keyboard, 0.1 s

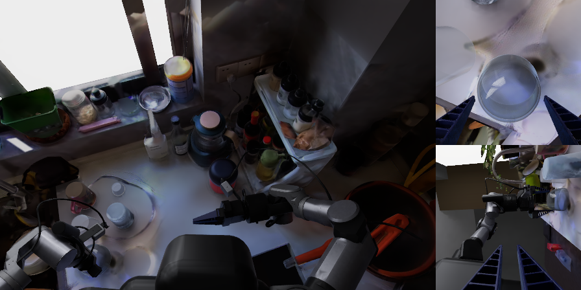R -51 934 228, -99 -7 -15, -6 100 -5, 22. L -422 1105 138, 5 100 6, 77 0 -64, 102. Camera 1169, 2 88 47, 100 -2 0

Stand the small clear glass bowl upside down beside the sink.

L> r16
